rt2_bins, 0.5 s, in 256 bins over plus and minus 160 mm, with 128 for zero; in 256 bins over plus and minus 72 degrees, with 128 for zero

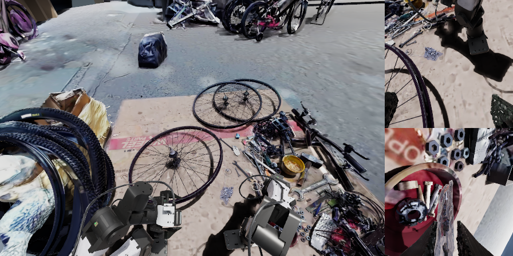R 22 -399 80, -53 -41 -74, -57 -46 68, 21. L 63 58 275, 13 -78 -62, -95 9 -31, 93. Camera -119 8 894, 69 -5 -72, -9 -100 -2

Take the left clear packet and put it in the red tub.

0 126 141 139 126 132 122 194 128 128 128 128 128 128 0
